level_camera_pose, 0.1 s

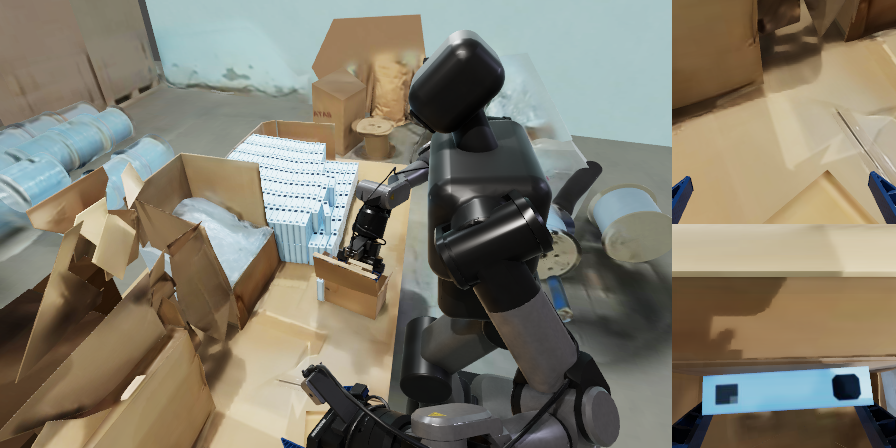R 57 824 796, -24 85 -47, -90 0 44, 84. L -50 670 328, -65 57 50, 60 -1 80, 101. Camera 909, 0 60 80, 100 0 0
R514706449476585453410500544084 L488667332435557550560499580101

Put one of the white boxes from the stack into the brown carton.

R514707449477585453410500544043
